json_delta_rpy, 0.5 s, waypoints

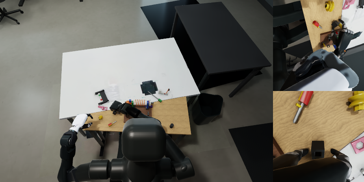R 473 203 22, -13 7 -99, 50 87 -1, 46, tips -23 98 166, -25 164 181, -27 98 112, -47 103 114, -64 103 107. L 328 337 195, 16 -72 -68, 96 -5 28, 25, tips 47 110 158, 49 160 162, 42 111 103, 62 113 95, 77 117 89. Camera -90 27 1272, 52 -1 -85, -1 -100 0

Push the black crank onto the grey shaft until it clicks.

{"right": {"position": {"x": 0.4, "y": -0.5, "z": 7.8}, "rotation": {"roll": 0.4, "pitch": -0.5, "yaw": -0.5}, "grip": 0.00, "thumb": {"thumb_x": 0.3, "thumb_y": 6.8, "thumb_z": -2.2}, "index": {"index_x": 1.0, "index_y": -13.6, "index_z": -0.8}, "middle": {"middle_x": 0.0, "middle_y": 0.0, "middle_z": -0.1}}, "left": {"position": {"x": 0.0, "y": -0.5, "z": -0.4}, "rotation": {"roll": -0.2, "pitch": 0.0, "yaw": 0.1}, "grip": 0.41, "thumb": {"thumb_x": 0.0, "thumb_y": 1.0, "thumb_z": -0.2}, "index": {"index_x": -0.1, "index_y": -1.4, "index_z": -0.3}}}
